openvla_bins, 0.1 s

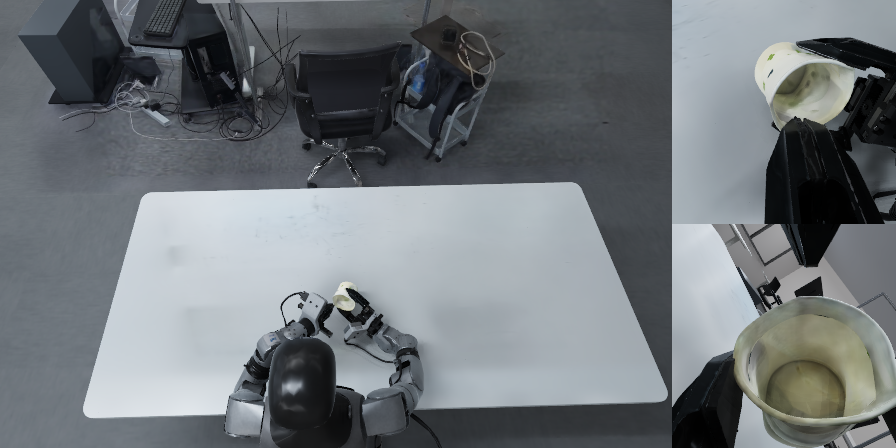R 22 213 1169, -73 -65 21, 41 -67 -62, 65. L -14 229 1125, 58 -33 75, 79 44 -42, 0. Camera 1196, -1 -53 -85

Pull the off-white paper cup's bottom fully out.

128 128 128 128 128 128 196 132 125 134 128 128 128 0
